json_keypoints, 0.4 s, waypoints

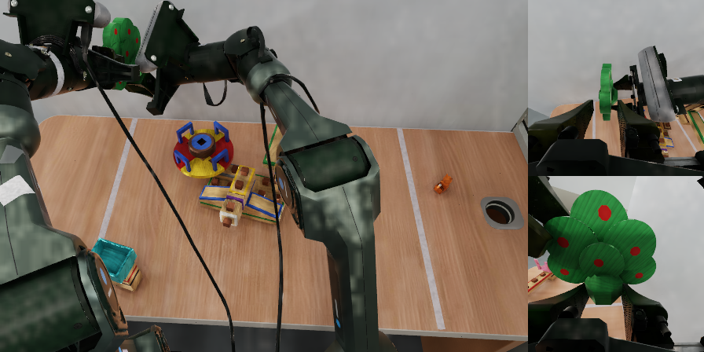R 431 221 234, 18 91 -36, 97 -11 21, 46. L 373 234 304, 82 -12 -56, -12 -99 3, 38. Camera -112 -31 712, 58 3 -81, 6 -100 0
{"right": {"points": [409.0, 111.2, 277.3, 399.1, 224.6, 226.9, 463.0, 217.1, 240.5]}, "left": {"points": [274.9, 248.5, 371.1, 369.7, 205.7, 304.7, 376.8, 263.0, 303.0]}}

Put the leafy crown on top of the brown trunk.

{"right": {"points": [407.2, 111.2, 283.6, 419.3, 221.9, 237.7, 438.8, 219.6, 241.7]}, "left": {"points": [243.1, 252.5, 391.9, 337.3, 209.3, 324.7, 344.6, 267.6, 323.0]}}
